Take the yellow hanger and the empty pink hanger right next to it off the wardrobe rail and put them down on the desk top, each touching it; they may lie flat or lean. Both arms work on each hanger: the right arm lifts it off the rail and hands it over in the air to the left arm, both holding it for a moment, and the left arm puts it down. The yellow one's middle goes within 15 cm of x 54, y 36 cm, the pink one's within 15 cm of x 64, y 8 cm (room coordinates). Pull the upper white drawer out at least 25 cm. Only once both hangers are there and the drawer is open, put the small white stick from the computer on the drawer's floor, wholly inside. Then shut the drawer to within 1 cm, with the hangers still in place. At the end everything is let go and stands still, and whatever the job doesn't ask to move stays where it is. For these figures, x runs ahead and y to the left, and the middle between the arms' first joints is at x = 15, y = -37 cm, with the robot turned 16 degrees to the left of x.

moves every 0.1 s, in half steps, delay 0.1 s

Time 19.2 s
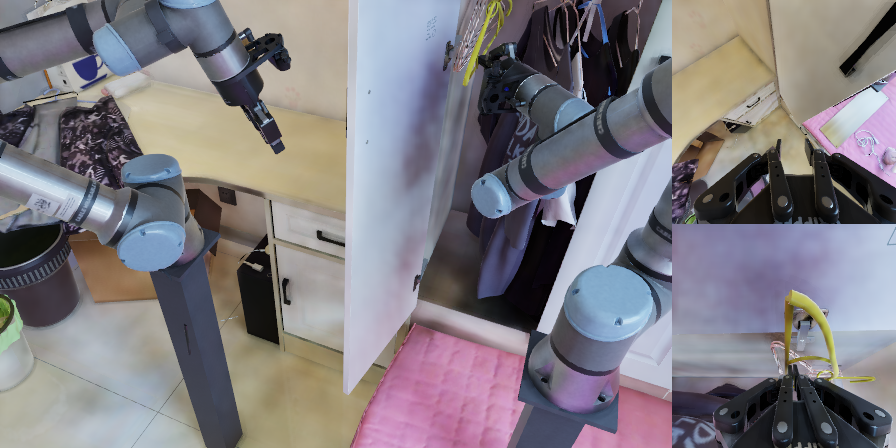C540 R574622528467504594502400505005 L469638466534593515546497411040

R491502467488496507496 L500500457504512494500
R492502471491498506496 L498500464502510495500
R492502471489498505496 L499500461502510495500
R492502469489498505496 L499500460504510494500
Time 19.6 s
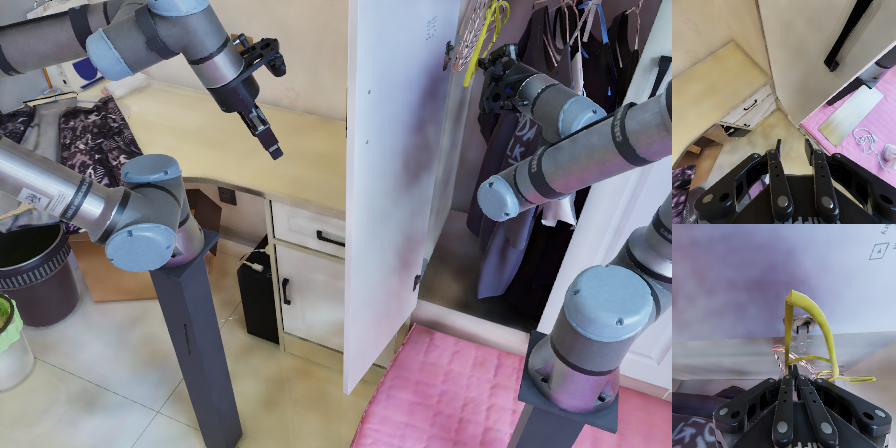C540 R573622525466507594504400509005 L469638462537592515542497409040

R491502467487496505496 L497500456504510494500
R493502473489496505496 L498500464504510494500
R492502471487496505496 L499500461504510494500
R492500469485498506496 L499500460504510494500
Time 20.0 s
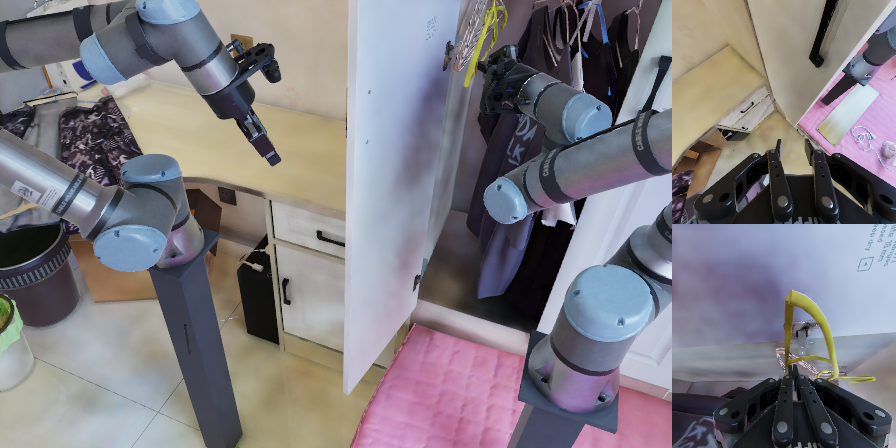C540 R572622521464511593506401514005 L469638456540591514538498407040

R491500467483498507496 L499500455503512492500
R493500473488498507496 L498500464504510494500
R494500470486498508496 L498500462503510492500
R494500468484498509496 L499500460503510492500
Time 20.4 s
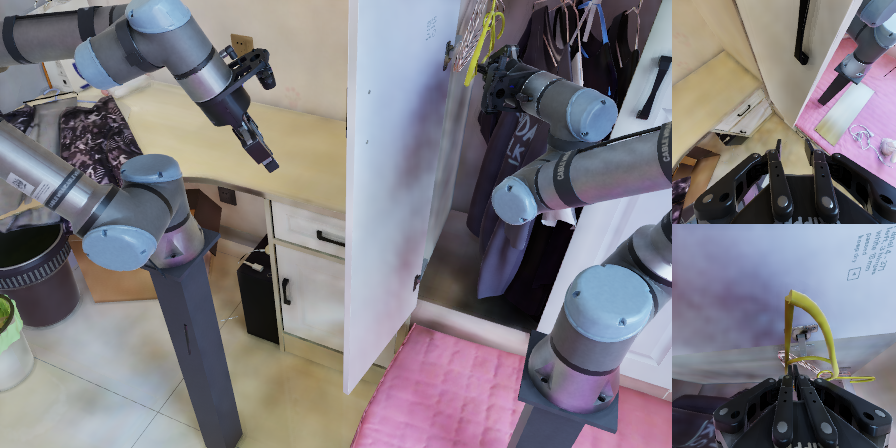C540 R571622518463515592508402520005 L469638452543589514534498406040

R493500466481498508496 L497500456503512492500
R495500472483498507496 L498500462503510492500
R494500470481498508496 L498500462503510492500
R494500470478500509496 L499500460503510492500
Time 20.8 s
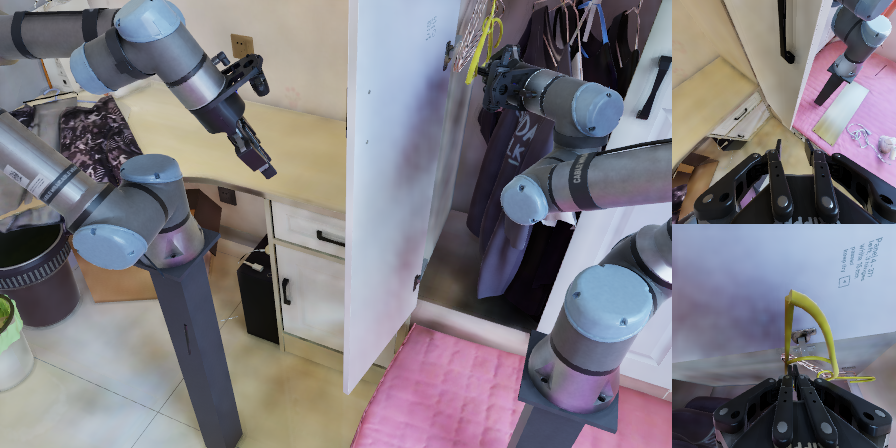C540 R570622514461520590511404526005 L468638447546588513530499405040

R493498466476500510496 L497500456505512491500
R493496473480500508496 L498500464503510492500
R494494470478500509496 L498500462505510491500
R494494470477500512496 L497500460505510491500
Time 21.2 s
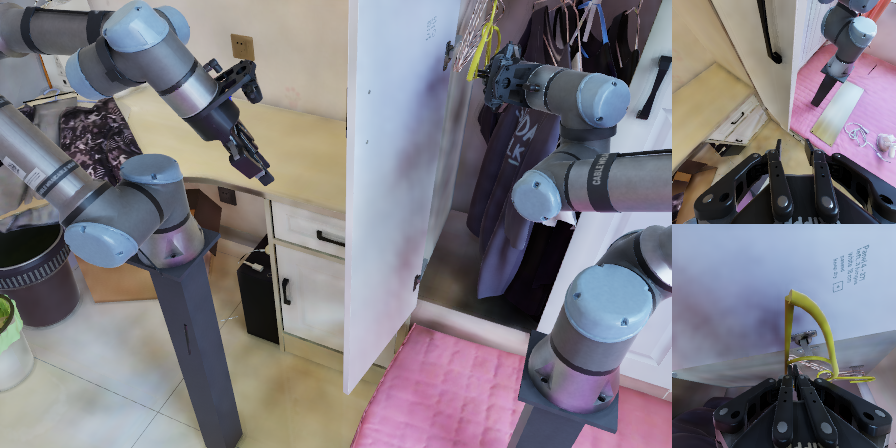C540 R569622511460527588514407535005 L468638443550586513526499403040

R493494466475500512496 L497500456505512491500
R492496471479500511496 L498500462503510492500
R492496471476500510496 L497500460503510492500
R494494468476500510496 L497500460504512490500
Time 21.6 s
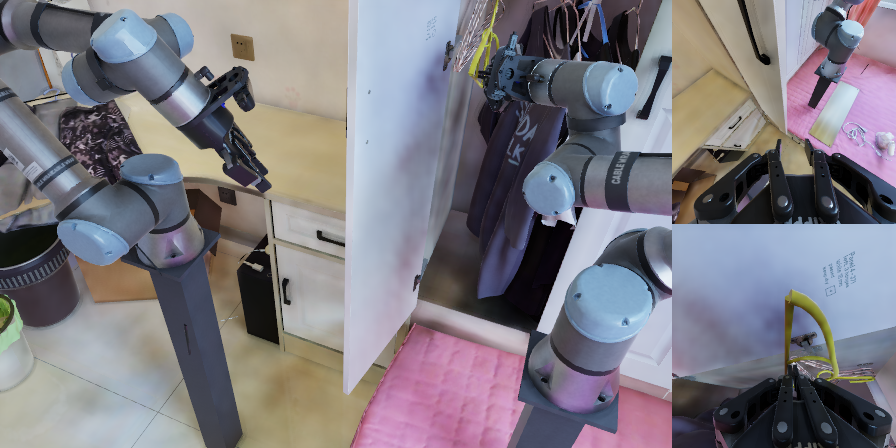C540 R568622507459534585519412544005 L468638437553584512521501402040

R493494466472500511496 L497500456504512490500
R494494470478500509496 L498500462504510490500
R494494470476500510496 L497500460504510490500
R494494468477500512496 L497500460504510490500
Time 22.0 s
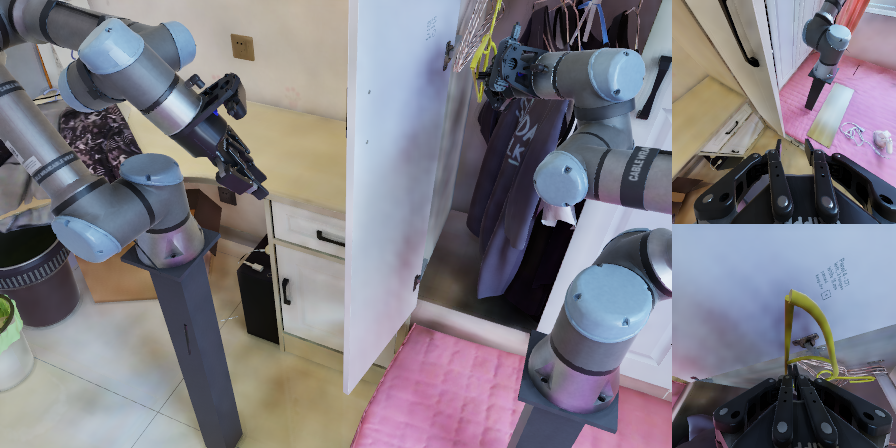C540 R568621504458540581522418552005 L468638433557582511517501401040

R493494466475500512496 L495500457506512489500
R492496471479500511496 L496500463504510490500
R492494471476500510496 L495500461504512490500
R494494468476500510496 L497500460504512490500
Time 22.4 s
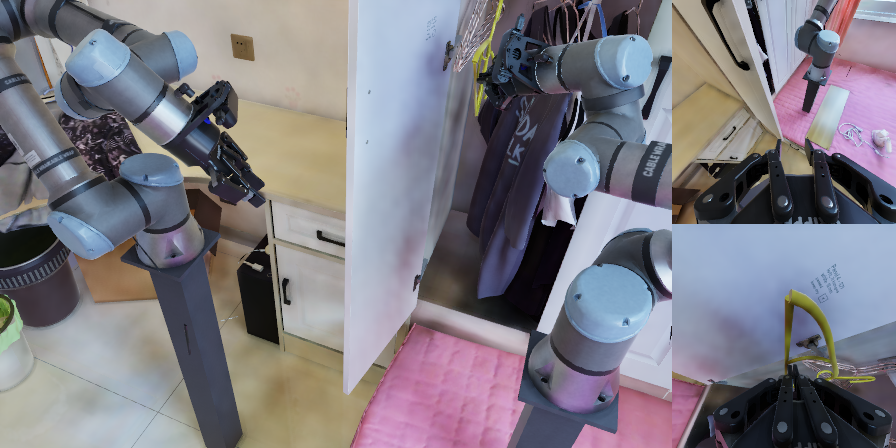C540 R567621500456546577525424560005 L467638428561579510512503401040

R493494466474500511496 L495500457506512487500
R495494472478500509496 L496500463504510490500
R496496469478502509496 L495500461504510488500
R498494468476502510496 L494500459506512487500
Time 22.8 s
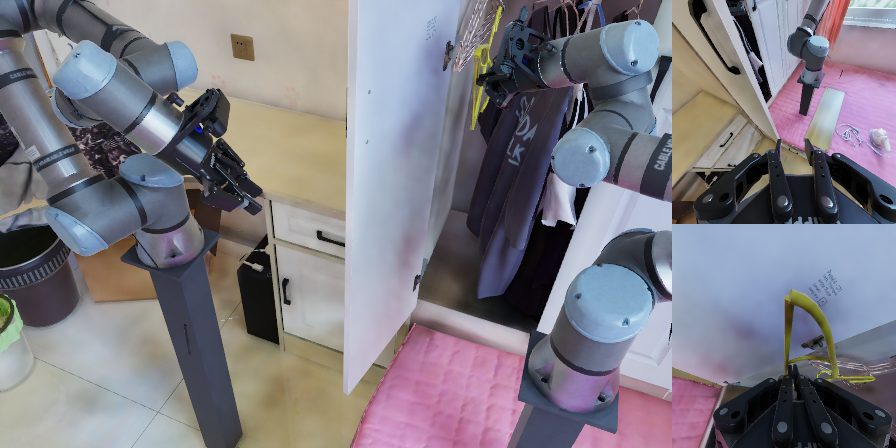C540 R566620497454552572528432567005 L467638424565576508508504400040

R497494467474504511496 L495500457506512487500
R497496471480504508496 L496502463504510490500
R499496470477504507496 L495502461506510487500
R498496468477506507496 L494502459506512487500
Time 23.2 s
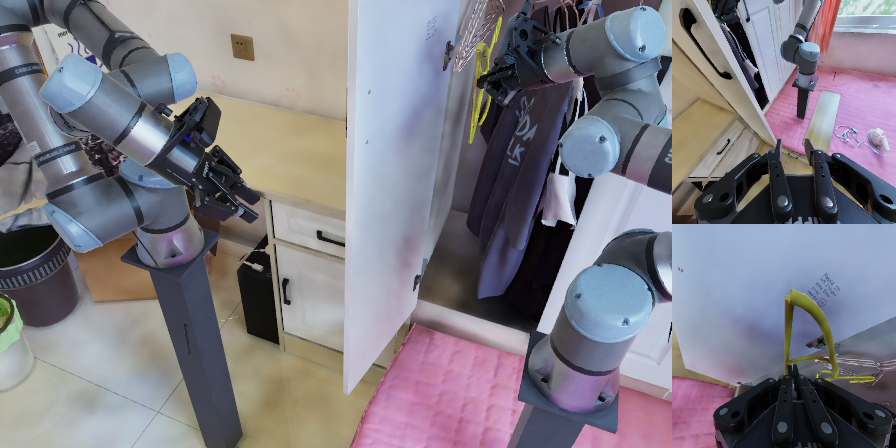C540 R565620493453557567531440573005 L466638419569572507503506400040

R498494464475506508496 L493502457507512484500
R499494470481504506496 L494500464506510487500
R500494468479506506496 L493500462506512487500
R500496468478506505496 L494500459505512485500
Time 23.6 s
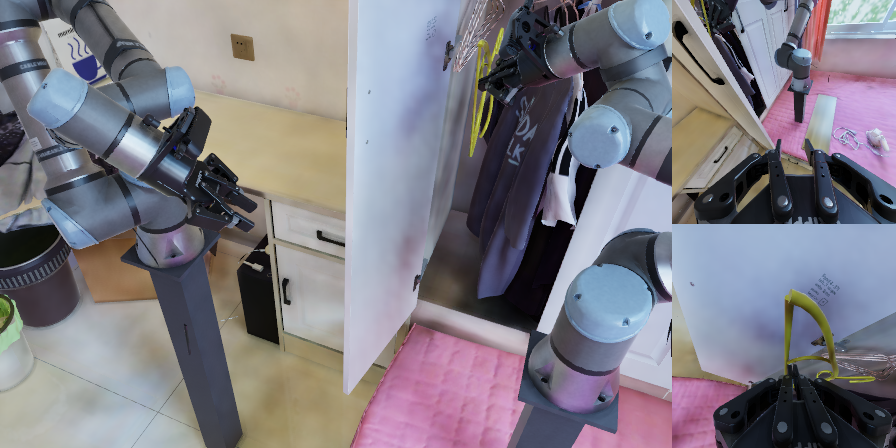C540 R565619489452562563535448578005 L465639414573568505499509400040

R501496465476508505496 L493500455507514484500
R501496470480506504496 L494500464506510487500
R501496470480506504496 L493502462506512487500
R502496467480508504496 L495502461505512485500
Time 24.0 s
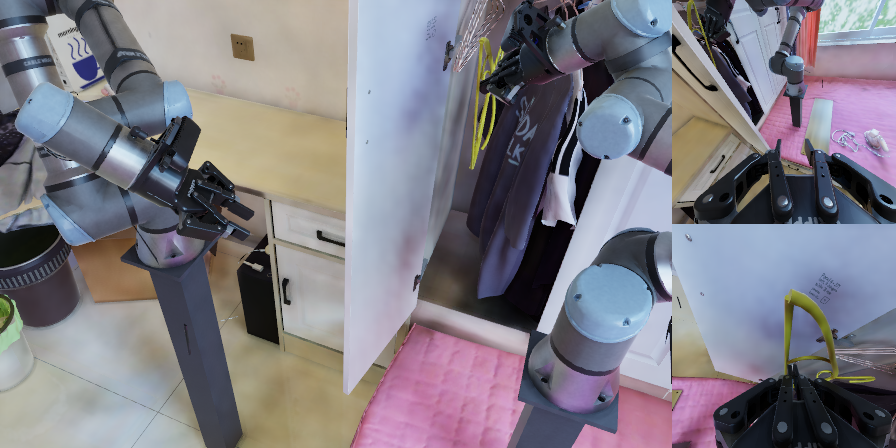C540 R565619485453567558538456582005 L465639409578563503494512401040

R501496465478508505496 L493502457507512484500
R501496470482508503496 L494500464506510487500
R501496470480508504496 L493500462505512485500
R502496467480508504496 L492500460505512485500
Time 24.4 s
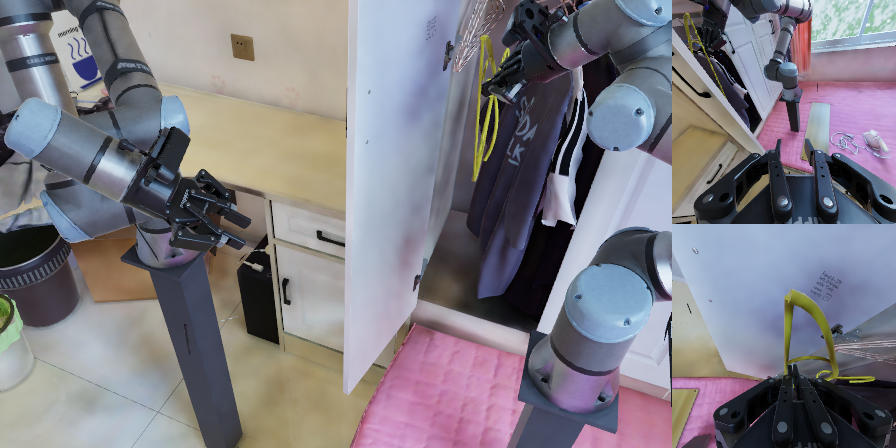C540 R565618482454570554541463583005 L464639405581559501491514401040

R501494465477508503496 L493500455507512484500
R501496470480508504496 L494500464506510487500
R502496469480508504496 L493500462506510487500
R502496469480508504496 L494502464506512487500
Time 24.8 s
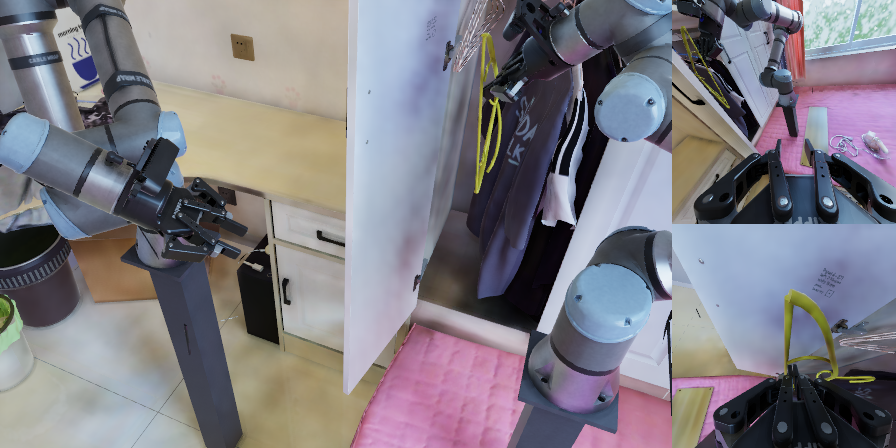C540 R565618478454574549545472585005 L463639399585553498487517402040

R502496469480508504496 L493502462505512485500
R502496469480508504496 L494502464505512485500
R502492473484506502496 L495498465504510488500
R501490476486504502496 L494496468504508490500
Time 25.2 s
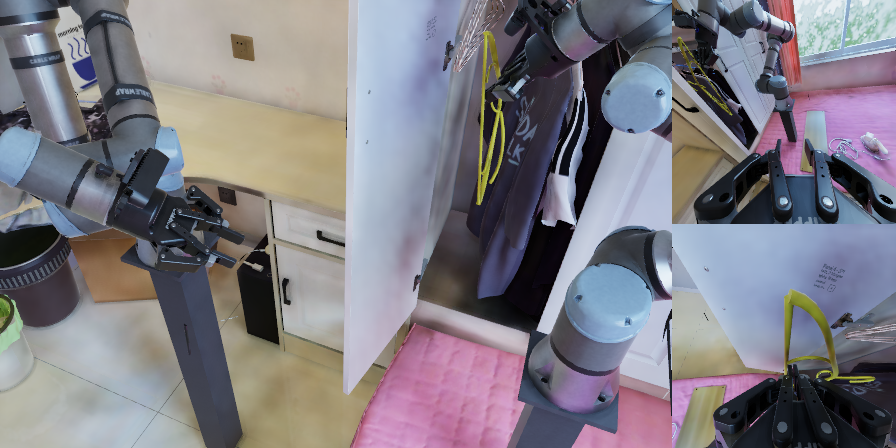C540 R565617475455577545547478585005 L463639395587549495484520403040

R501488480488504503496 L494494470503508490500
R500488483490504502496 L495494472503506492500
R500488485490504502496 L496492474503506492500
R501488487492502501496 L497492477501506493500
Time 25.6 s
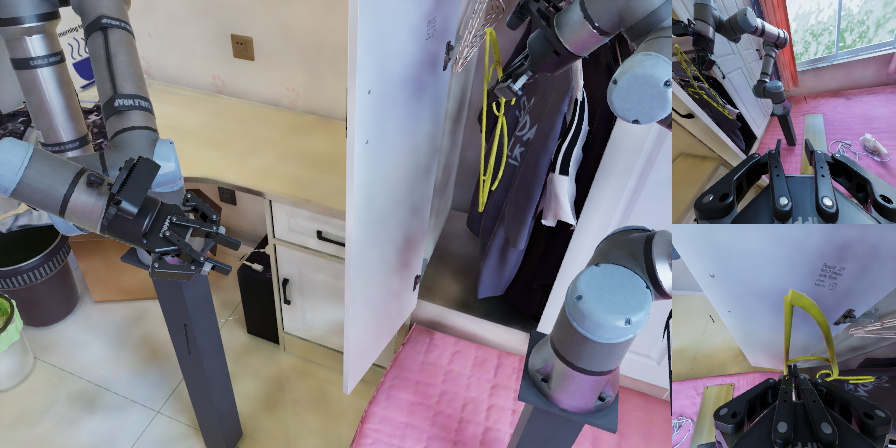C540 R565616473455579541549483586005 L462639392589546493481522404040

R500490489494502502496 L497492482502504495500
R499486487494502502496 L497484482
R501480487493502503496 L497474482
R500476485493502503496 L496466480
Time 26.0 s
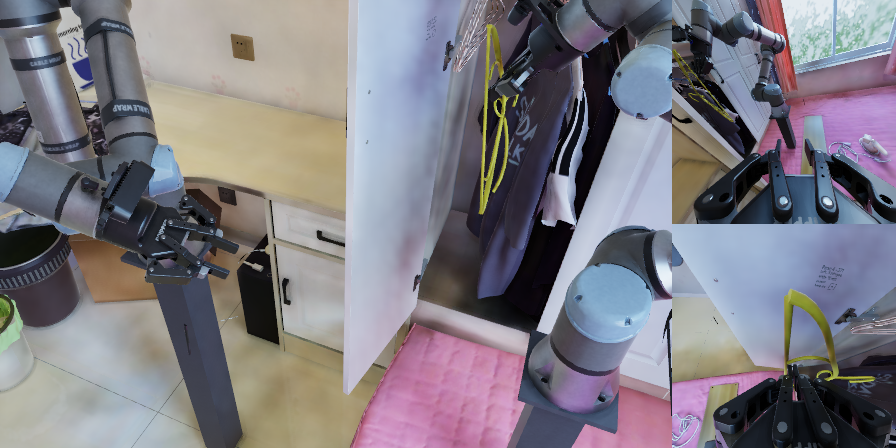C540 R565615471455580539550486586005 L462638390590544492480524405040

R499478487493502503496 L497468482
R501484491 L497476488
R500490494 L499482492
R500494496 L498490496
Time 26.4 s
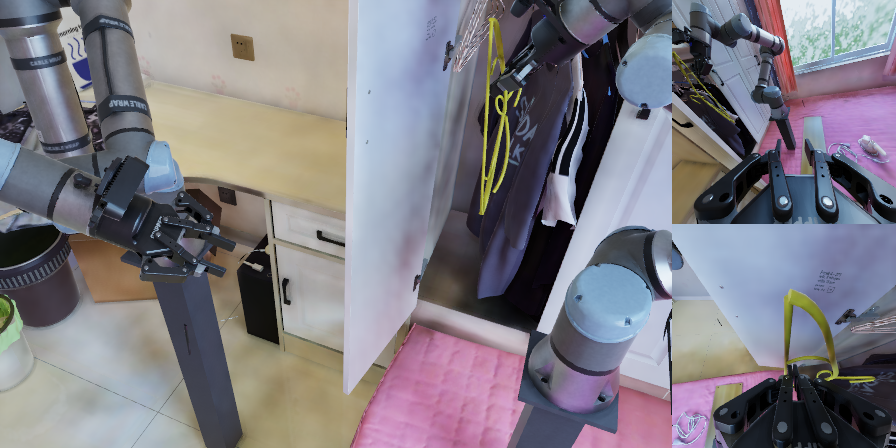C540 R565612470454580538551489586005 L461635388590544492480524405040

L499494498
L499496498
L499496498
L499496498
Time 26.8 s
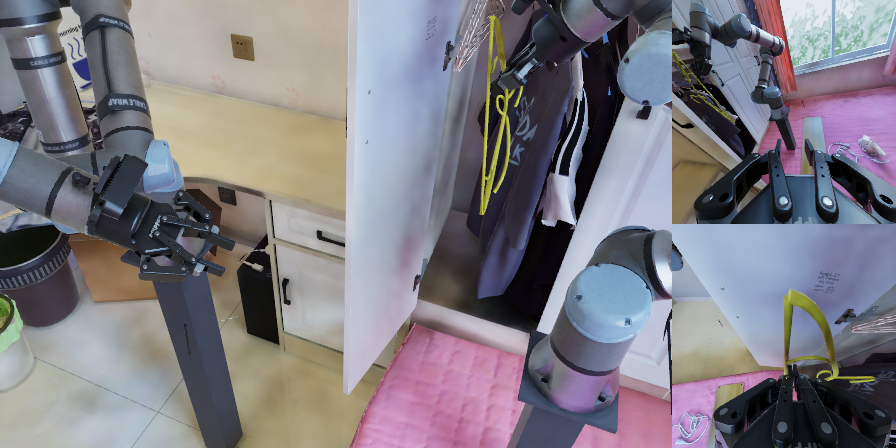C540 R565611469454581537551490585005 L461634387590543492480524405040

R497502499
R492504497497500499496
R480506493495502498496
R467510488492502497496
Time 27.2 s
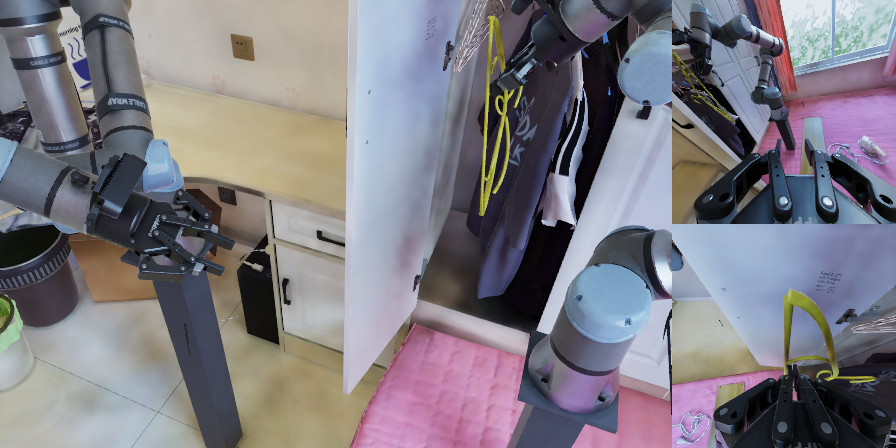C540 R565612469454581536551491585005 L461634387590543492480524405040

R451512481489504494496
R437514474486504493496
R426516465485506491496
R413518455485508489496
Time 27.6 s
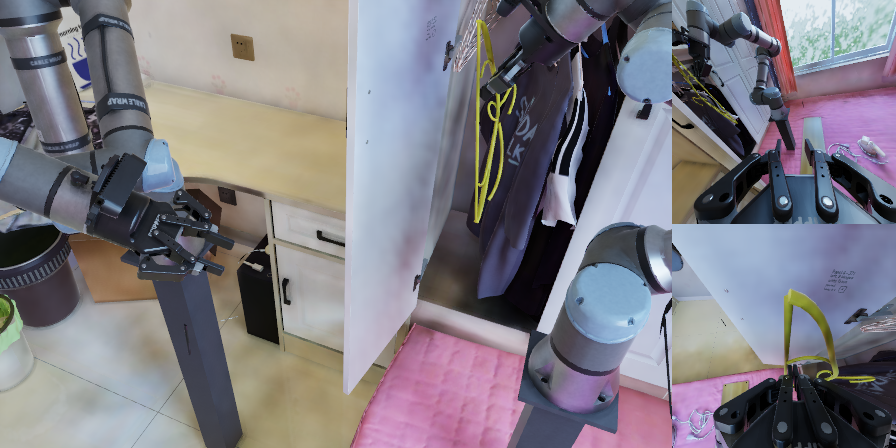C540 R560613467456583534552493585005 L461634387590543492480524405040

R403518447487508488496
R394518435488508486496
R389516424490508487496
R384512411495510487496
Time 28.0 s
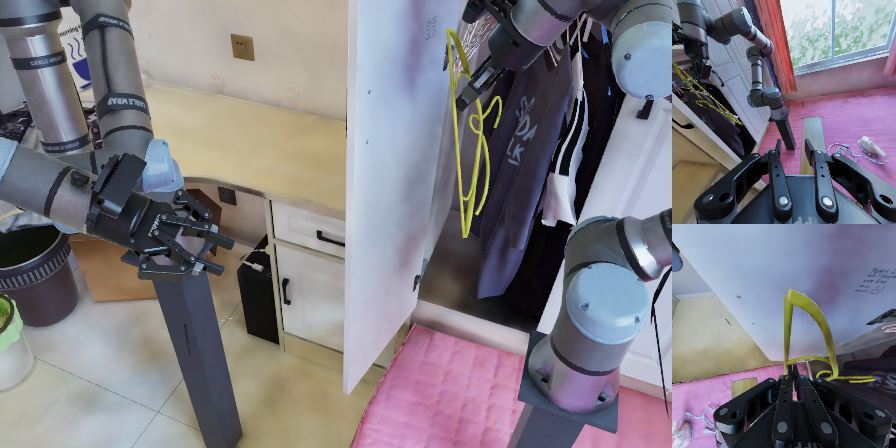C540 R547615459462588529555496584005 L461634387590543492480524405040

R382508401497510488496
R381504388503510490496
R381498378506508493496
R383494366510506498496
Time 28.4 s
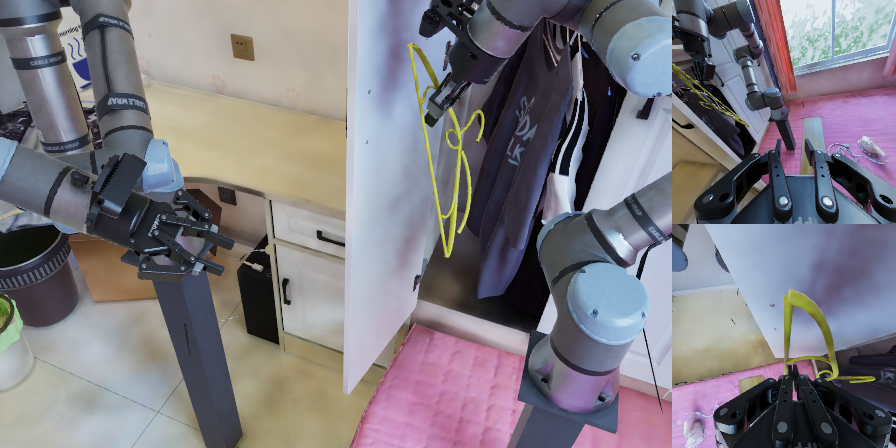C540 R534616449467590529557495582005 L461634387590543492480524405040

R388488356513506501496
R394482345516504507496
R402476337518502512496
R409472330518498517496
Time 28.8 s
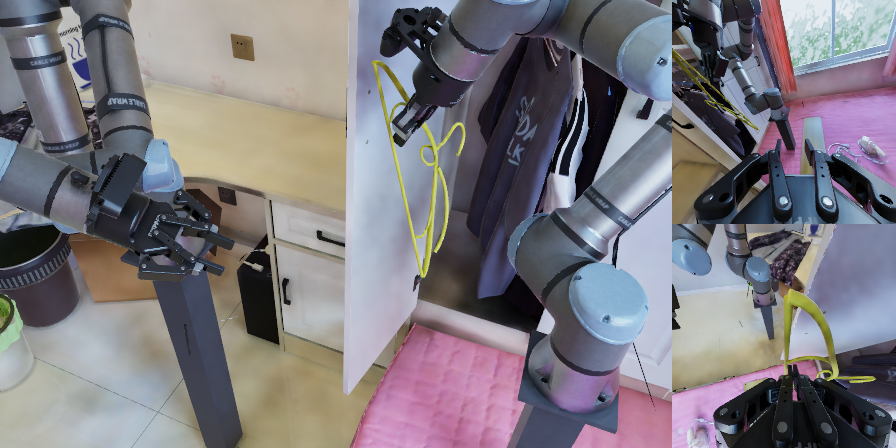C540 R519615430468588535560490580005 L461634387590543492480524405040

R419468326515496522496
R430466321515494526496
R441464323511492528496
R452464328510492530496
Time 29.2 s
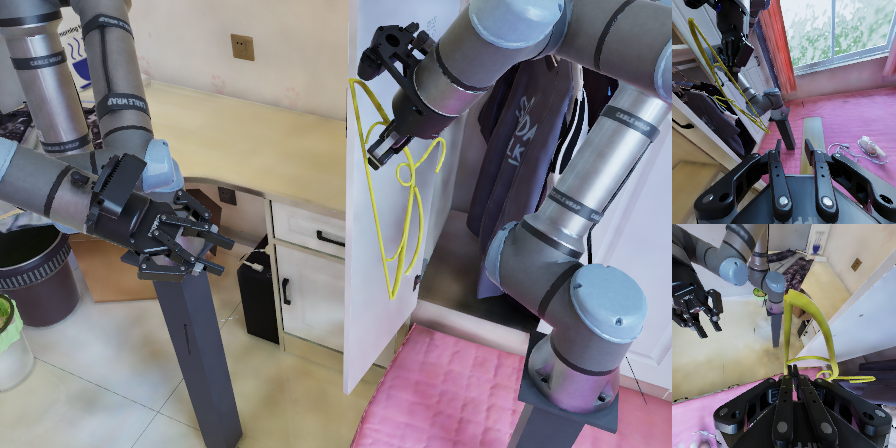C540 R510611412461583540560490580005 L461634387590543492480524405040

R463464334508490529496
R472464345505490528496
R480468361502490527496
R488472380501490523496
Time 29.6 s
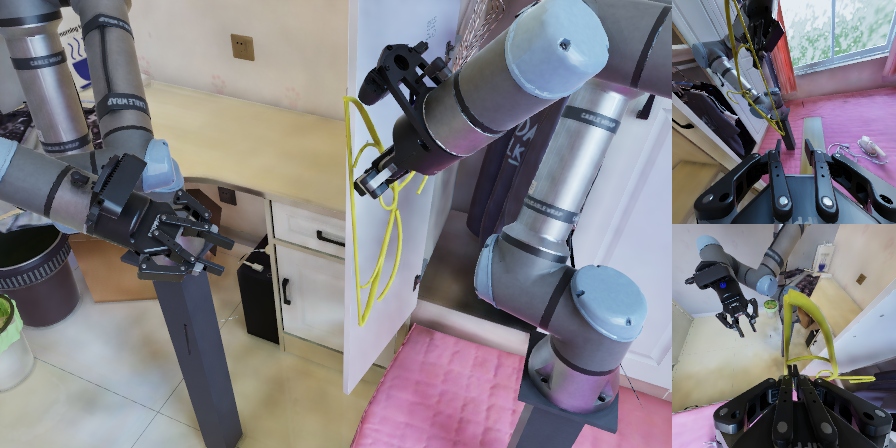C540 R505607392450576541558494582005 L461634387590543492480524405040

R493478403499492520496
R497484430499494513496
R499490455499496509496
R498494475
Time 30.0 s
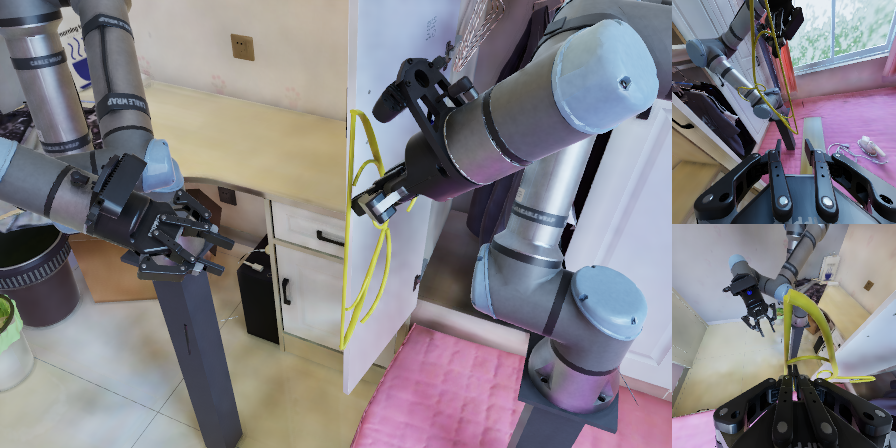C540 R504604379442572539555499584005 L461634387590543492480524405040

R499496487
R498498494
hold
hold
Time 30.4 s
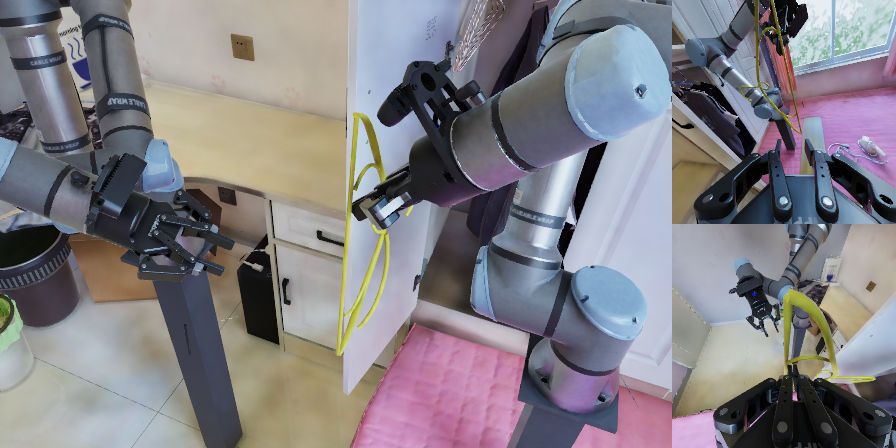C540 R504604377441571538554500584005 L461634387590543492480524405040

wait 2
R488502503 L513502499496508502500
R479502506 L523504499493514503500
R477504507 L526504500491516504500
R471506509 L532504500489520505500
R468506511 L536504498487522505500
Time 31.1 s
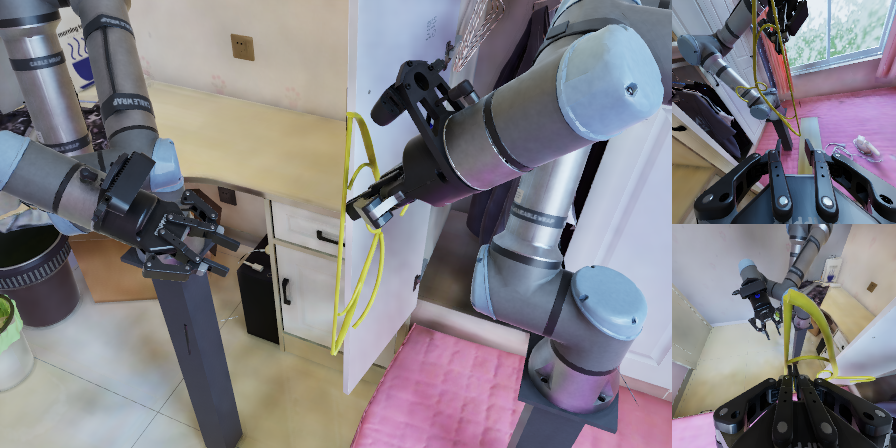C540 R502604377440571538554500584005 L464634387589544486475521406040

R472506511 L532502498489520505500
R468506513 L535504496488522507500
R466506512 L538504498486522508500
R470506510 L532502498488520507500
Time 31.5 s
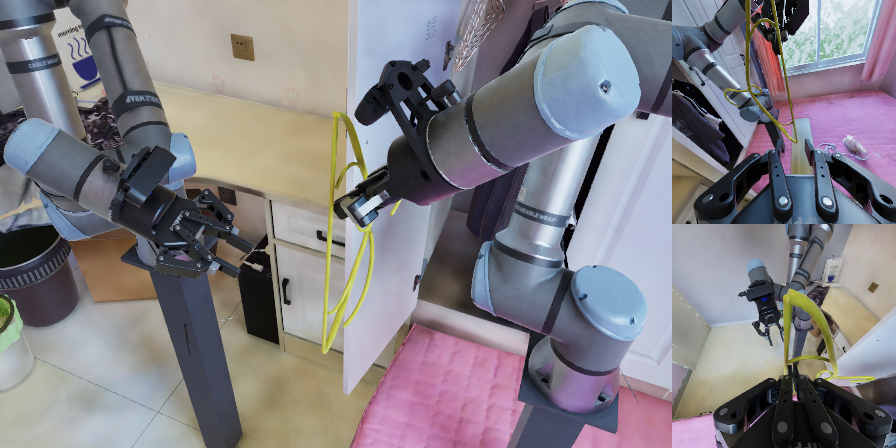C540 R498604378440571538554500584005 L468635387586546476466515407040

R468506511 L534504499488520507500
R466506512 L536504498488522507500
R470506512 L532502498489520505500
R468506513 L533504497487520505500
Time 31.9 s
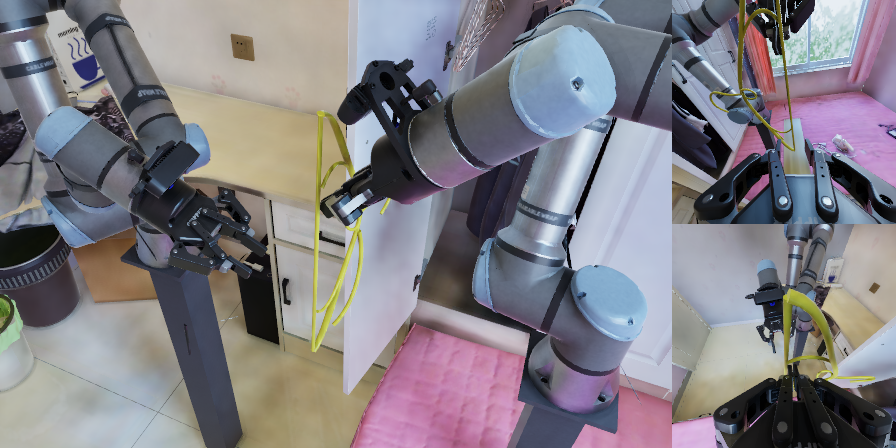C540 R495605379440571538554500584005 L472636386582547468459510410040

R468506513 L533504497487520505500
R470506510 L532504498490518506500
R471506509 L531504496491516506500
R473506509 L528506495493514503500
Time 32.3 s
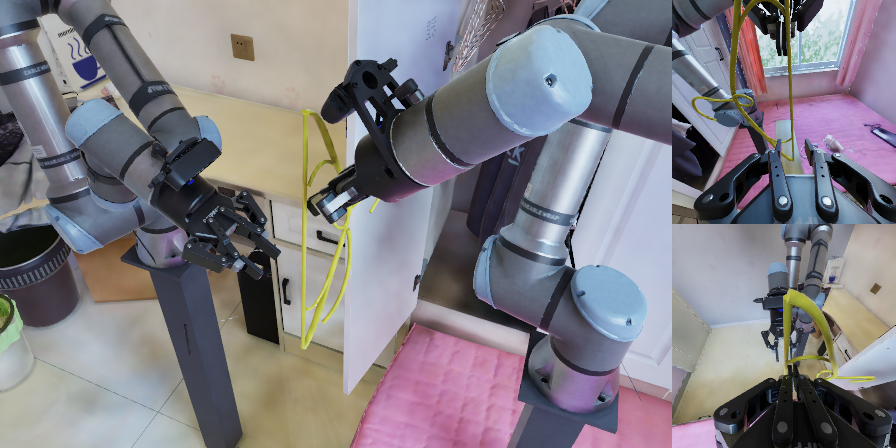C540 R490605381440571538554500584005 L476636386577547458450504413040

R475506508 L526506494494510502500
R478506509 L523508493494508502500
R480506508 L520508492496506502500
R481506508 L518510491
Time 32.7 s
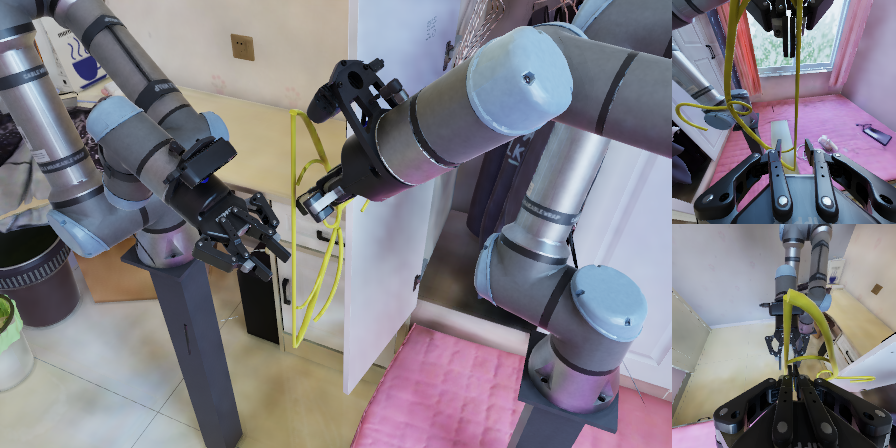C540 R487605382440571538554500584005 L479637385575547453447501415040

R481506508 L516510491
R483504507 L516510491
R485504506 L514508492
R487504505 L512506493
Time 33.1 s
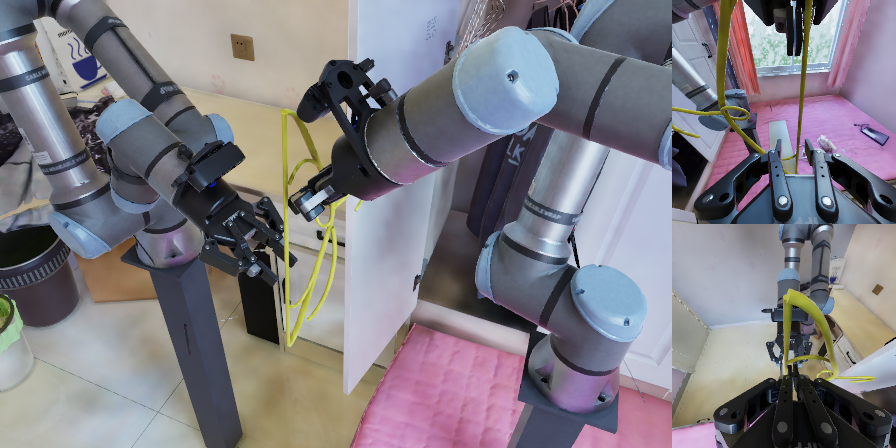C540 R485606382440571538554500584005 L481638384574547452446500416040

R489504505 L510504494
R493502503 L510504494
R496502502 L509504494
L509502494
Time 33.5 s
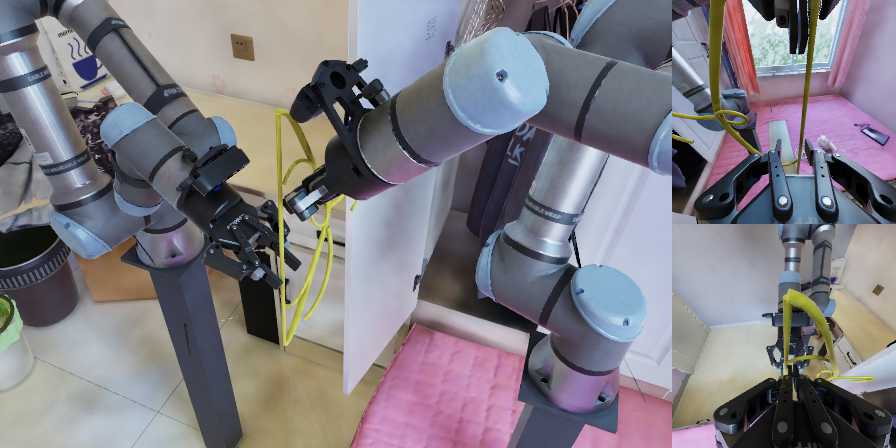C540 R484606383440571538554500584005 L482639384574547452446500416040

L509502494
L507502495
L507502495
L507502495
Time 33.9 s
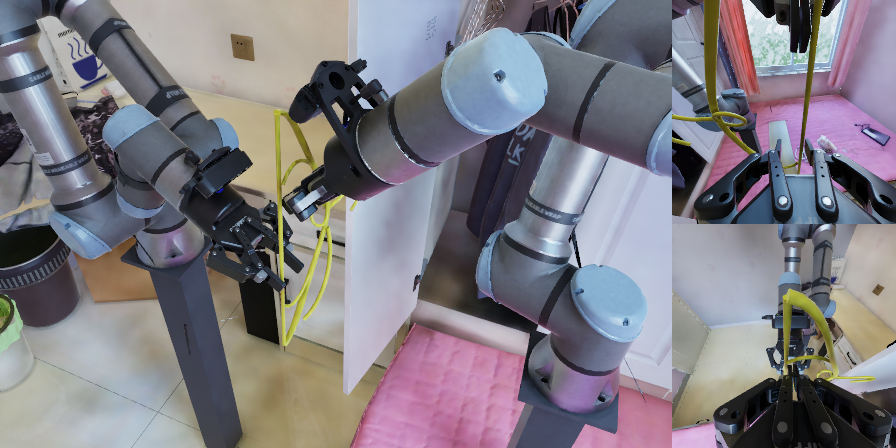C540 R484606383441571538554500584005 L483640383574547452446500416040

L507502495
L507502495
L507502495
L507502495
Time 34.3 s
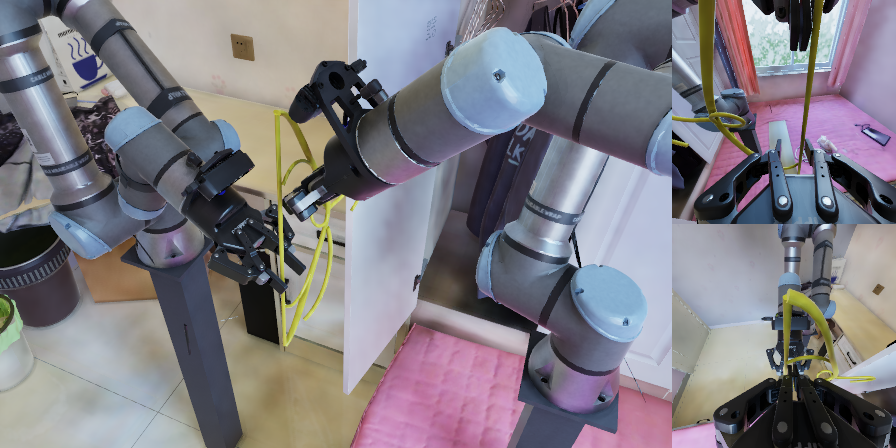C540 R484606383441571538554500584005 L484640382574547452446500416040

L507502495
L507502495
L505500496500500500460
L503500497500500500460
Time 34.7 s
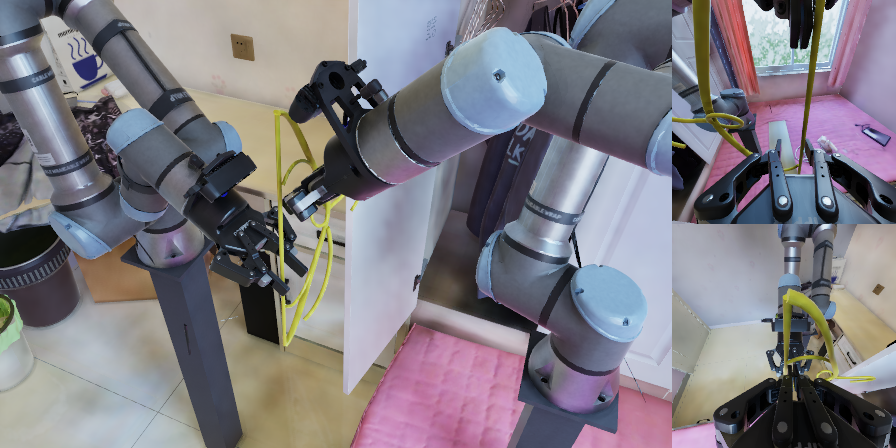C540 R484606383441571538554500584005 L485640382574547452446500416040

L502500499500500500460
L502498499
L502498499500500500473
L502498499500500500489
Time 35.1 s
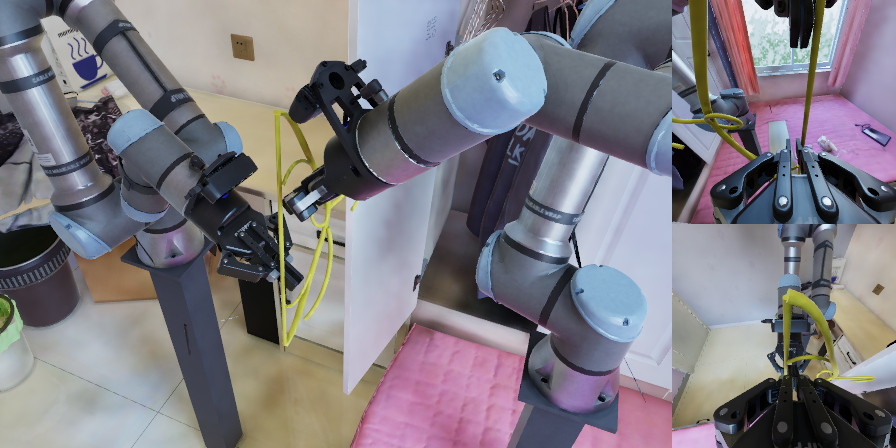C540 R484606383441571538554500584005 L485641382574547452446500416009

L500498500500500500495
L500498500500500500495
L500500500500500500495
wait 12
R500502500500500500526
R500502500500500500526
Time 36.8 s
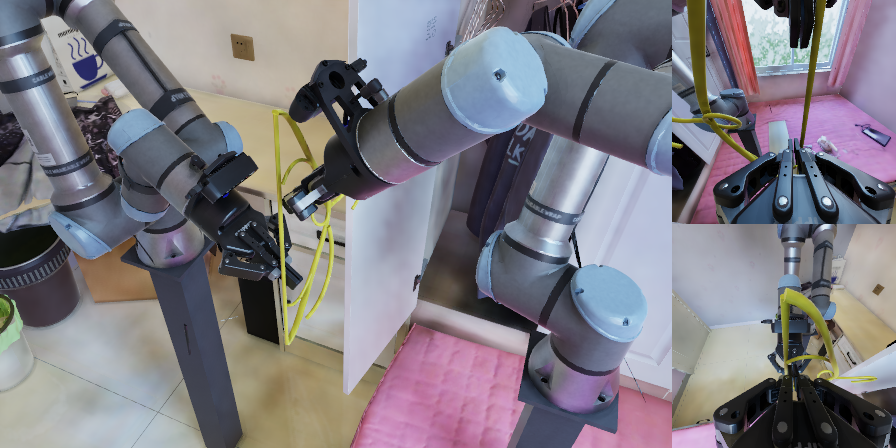C540 R484606383441571538554500584005 L485640382574547452446500416006

R500502500500500500526
R500502500500500500526
R500500500500500500515
hold
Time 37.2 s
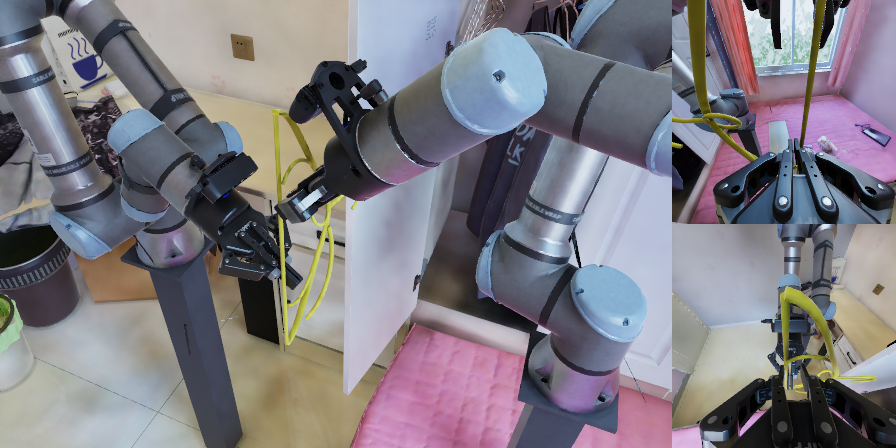C540 R484606383441571538554500584030 L485640382574547452446500416006

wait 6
R507490495 L489498505
R514482492 L480498508
R515480490 L476498510
R522476491 L468500511
R527474491 L465500514
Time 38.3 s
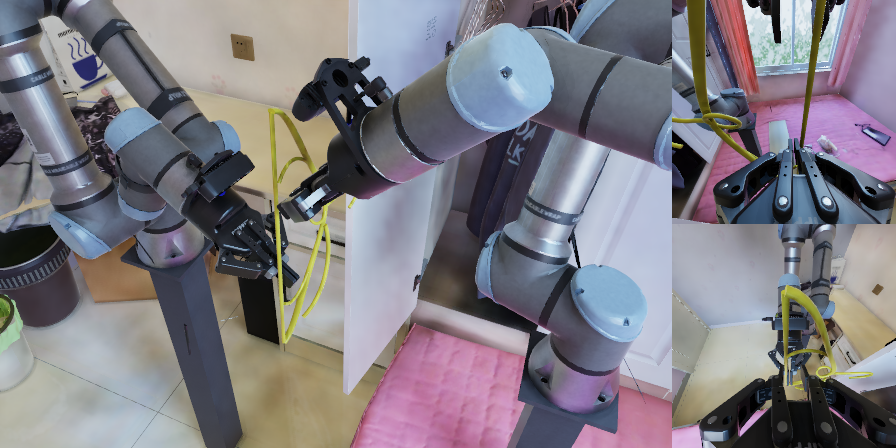C540 R485605382441571538554500584030 L483640383574547452446500416006

R525476492 L468500513
R530482499499502498500 L466500512500498500495
R535486505498504496500 L462500513502496499495
R530492510 L468500511
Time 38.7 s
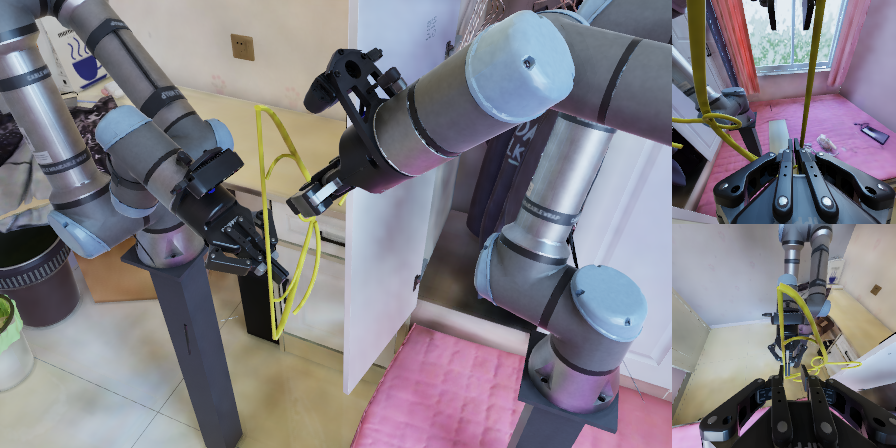C540 R488602381441571539555500584030 L479640384574547453446500416006

R534498514497504497500 L465498510503494497495
R534502519496506495500 L463498511505490496495
R531502518497504497500 L467498509505490496495
R532504521496506495500 L464496508510484494495
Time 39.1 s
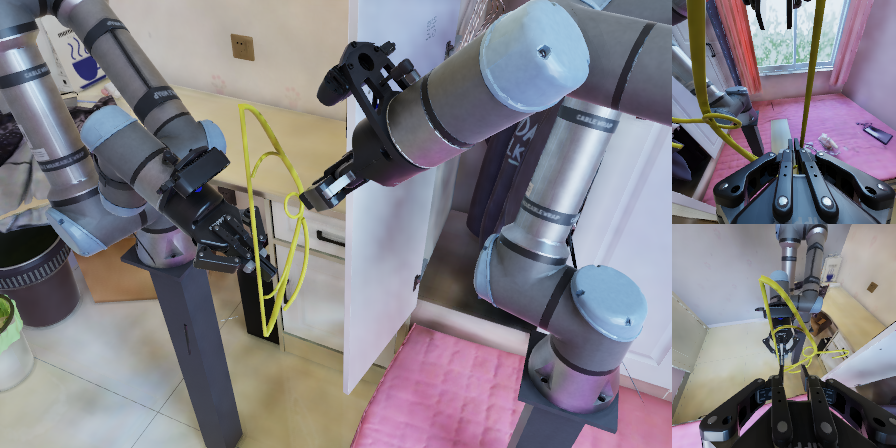C540 R492602383443572539556500583030 L475640385576547455448502414006

R535506522496506495500 L464494506514478492495
R530506520498504494500 L469492504512478493495
R530506520498504494500 L468490502514476492495
R530506520498504494500 L468490500515474490495
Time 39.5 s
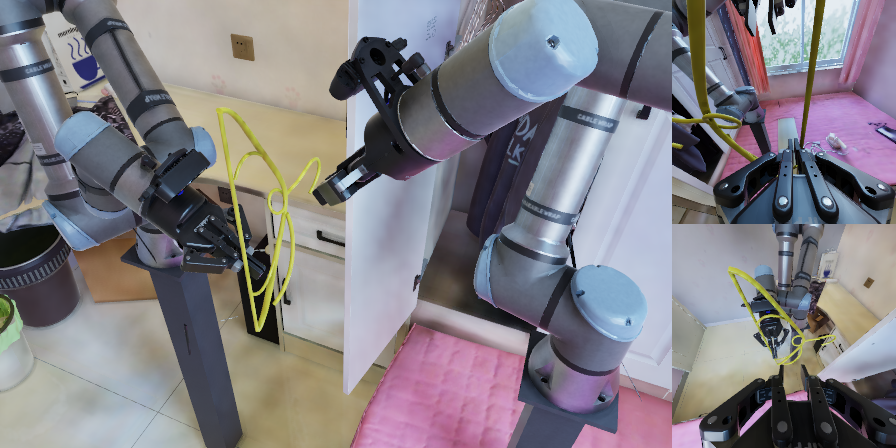C540 R496602385445574539558500582030 L471640386580547464455508411006

R530506520498504496500 L470490499513476490495
R530506520497506497500 L470490499515476490495
R529506518497506497500 L472492501513476490495
R526506517497504497500 L472492501514478492495
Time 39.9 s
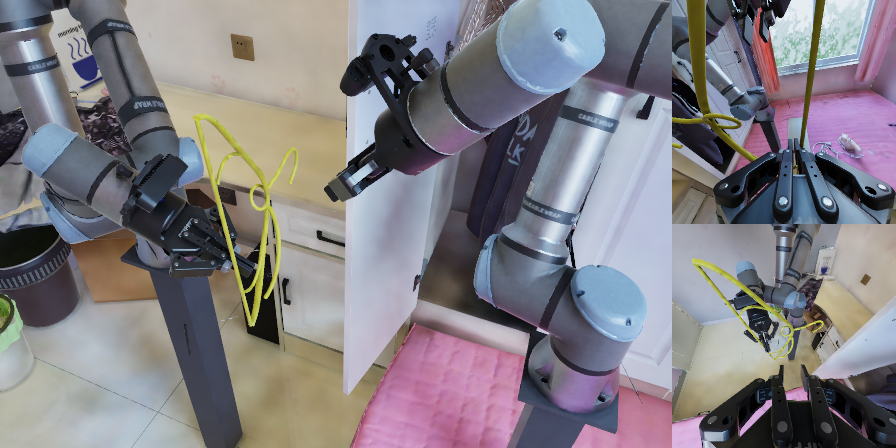C540 R500603388447576539560500580030 L467639387586546477467516407006

R524506516498504496500 L474492500512480493495
R521504515 L478490500510484494495
R519502514 L480488499507486495495
R519500514498502496500 L485486500505490496495
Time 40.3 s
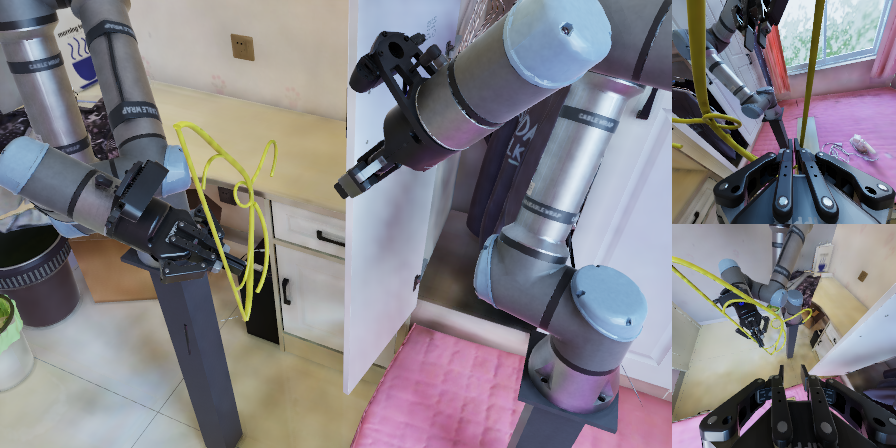C540 R502603389449576539561500579030 L465638387588544485474521406006

R516498513 L487486499503492497495
R513496512 L488486498503494497495
R513494510 L489488500504494498495
R510496509 L491490499
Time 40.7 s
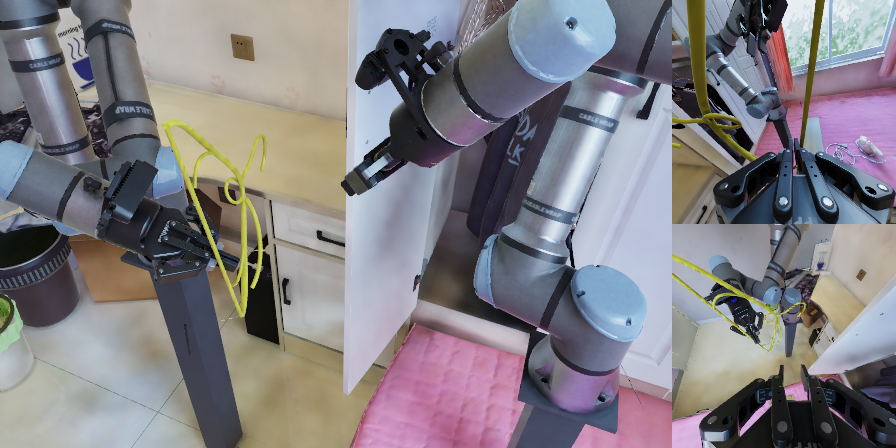C540 R504603391450577539561499579030 L463636387590543490478523405006

R509486511500502500500 L489484500
R508476514 L487474501
R507474512 L487472501
R504478509 L491478499
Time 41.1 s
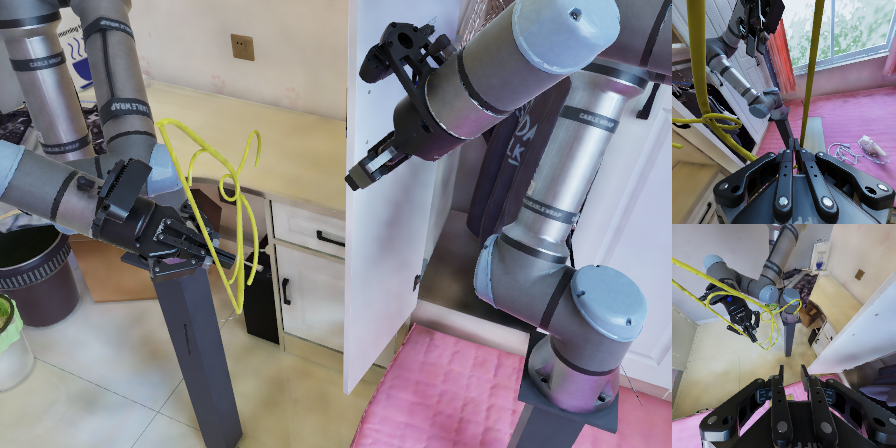C540 R505601392450577539562499579030 L462635387590543492480524405006

R503486507 L494484500
R502492506 L497490499
R502496504 L497494499
L499496498
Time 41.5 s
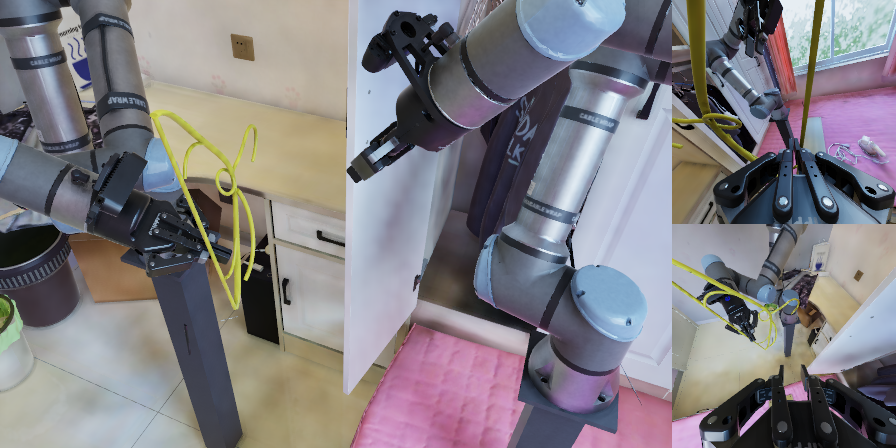C540 R506600393451577540562499579030 L461633387590543492480524405006

hold
L505498507497498499495
L519502527498492501495
L543504558494482502495
L568512598491468506495
